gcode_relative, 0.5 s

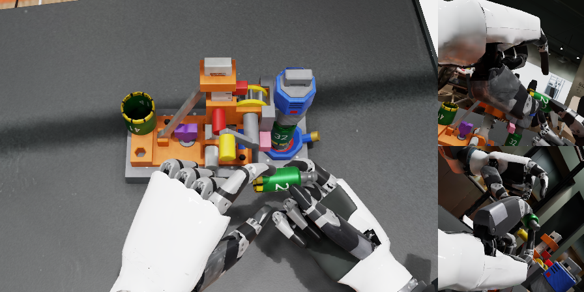R 292 -62 193, 35 65 68, 89 1 -46, 22, tips 10 84 183, 0 123 182, -11 82 116, -28 85 117, -46 87 119. L 273 -33 219, 45 -84 -30, -45 7 -89, 42, tips 6 -71 186, -4 -132 182, -16 -83 118, -33 -83 117, -51 -87 118. Camera 94 36 769, 39 -5 -92, -14 -99 0

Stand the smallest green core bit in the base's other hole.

T1 G91 G1 X0.0 Y0.0 Z0.0 A0.0 B0.0 C0.0 S0.0
T2 G91 G1 X2.7 Y-1.8 Z-3.0 A0.2 B0.3 C-0.5 S39.0
